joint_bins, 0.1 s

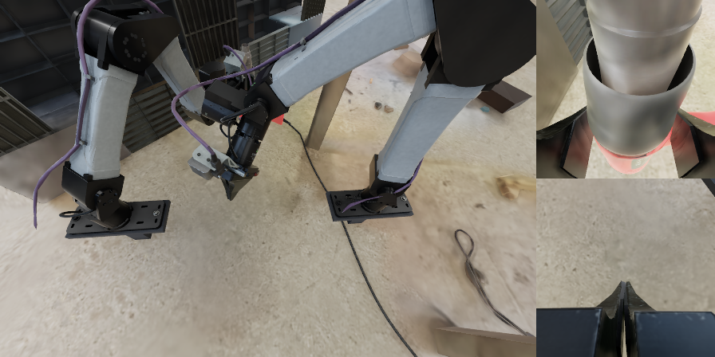R joints 69 101 58 -30 -48 -66, 21 45 162, -62 45 -64, 60 80 -2, 0. L joints -34 134 60 69 -2 0, 472 -2 138, 84 -53 -11, -53 -85 -1, 70. Camera -189 -9 572, 52 -8 -85, -8 -100 4

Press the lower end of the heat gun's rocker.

128 128 128 128 128 128 0 128 132 129 133 128 128 86
